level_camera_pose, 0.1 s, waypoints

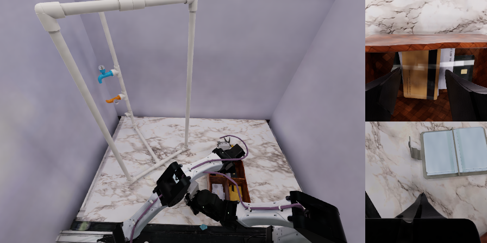R 23 769 251, -70 49 52, 59 0 80, 0. L 225 794 418, 17 85 50, 99 -15 -8, 62. Camera 834, 1 71 71, 100 -1 0
R506692313430549552559500580000 L556699355517585550599485492062

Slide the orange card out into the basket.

R506692313430550552560500580000 L555689354518584551598484492061
